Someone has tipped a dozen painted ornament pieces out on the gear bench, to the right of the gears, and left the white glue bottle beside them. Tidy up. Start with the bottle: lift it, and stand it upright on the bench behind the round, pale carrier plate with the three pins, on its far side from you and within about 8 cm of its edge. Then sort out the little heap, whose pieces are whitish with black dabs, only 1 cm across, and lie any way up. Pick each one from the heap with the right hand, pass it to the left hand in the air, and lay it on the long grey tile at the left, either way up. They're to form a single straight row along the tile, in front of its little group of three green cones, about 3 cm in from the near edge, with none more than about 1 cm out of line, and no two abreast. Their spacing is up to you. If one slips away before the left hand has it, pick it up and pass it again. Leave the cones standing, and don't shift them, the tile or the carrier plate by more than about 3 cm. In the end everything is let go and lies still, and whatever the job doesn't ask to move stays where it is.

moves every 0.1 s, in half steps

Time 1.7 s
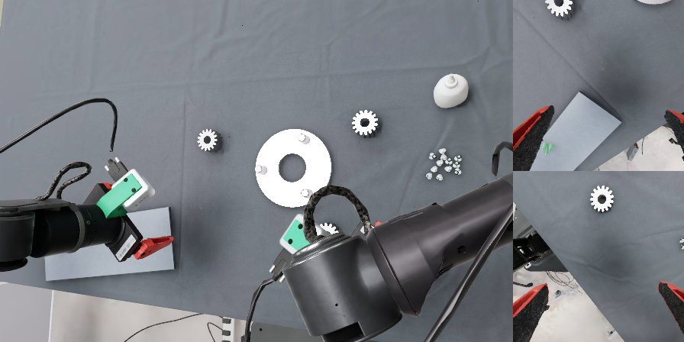C568 R484635229492599492557511582098 L400640246510599507569498427098

R502500506500502500478
R505502514500504502478
R521506549502516502489
R537510578504526504500
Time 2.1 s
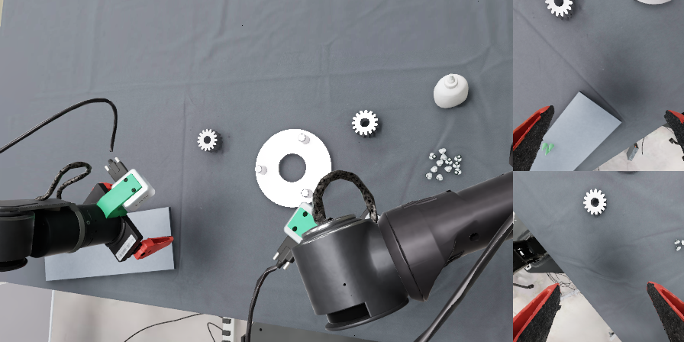C568 R486636234491599493560511580077 L400640246510599507569498427098

R557512613508538504500
R568514632510544503500
R575516644512546503500
R575516644512546503500
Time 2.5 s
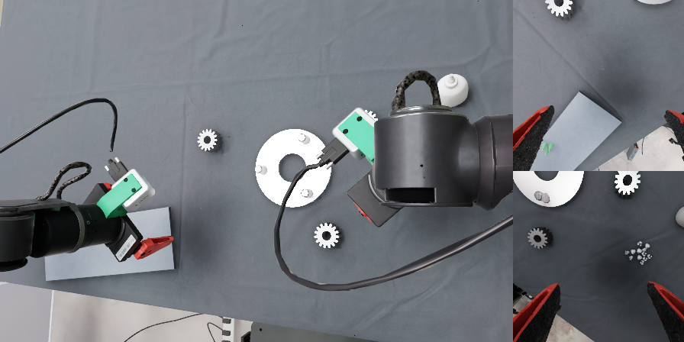C568 R497638260487599503578508562077 L400640246510599507569498427098

R574516642514546499500
R572516640514544497500
R561514625514536497500
R555514613512532497500
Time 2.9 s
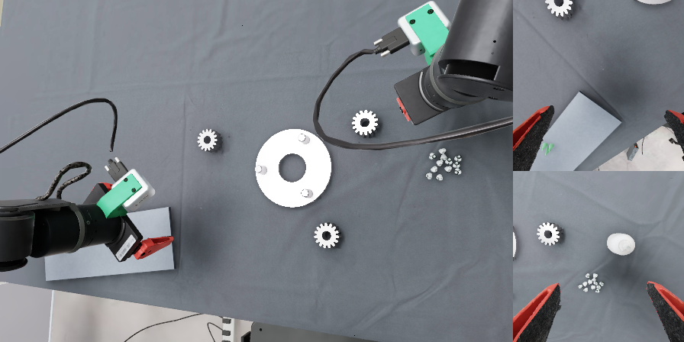C568 R510641284491599514592503540077 L400640246510599507569498427098

R535516576508522498500
R517518547506512498500
R503522518
R500524506
